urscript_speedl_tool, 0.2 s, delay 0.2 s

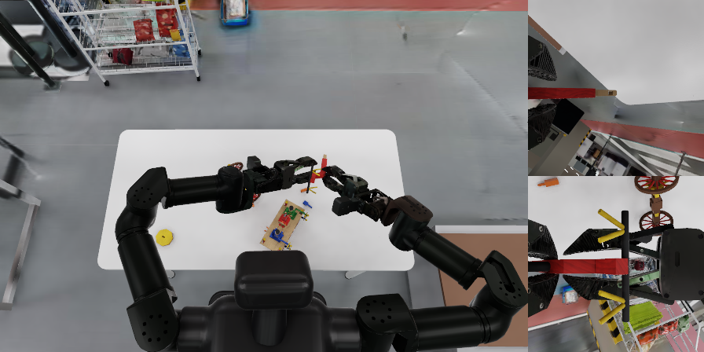R 194 1106 459, -55 49 67, 12 -75 65, 14. L 165 1124 482, 81 45 37, 12 -75 65, 27. Camera 1346, -1 93 37, 100 1 0

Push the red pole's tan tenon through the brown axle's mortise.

speedl(in_tool([0.000, 0.000, 0.000, 0.00, 0.00, 0.00]), a=5) # right
rq_move(255) # right
speedl(in_tool([0.001, 0.003, 0.020, 0.00, 0.00, 0.00]), a=5) # left
rq_move(179) # left
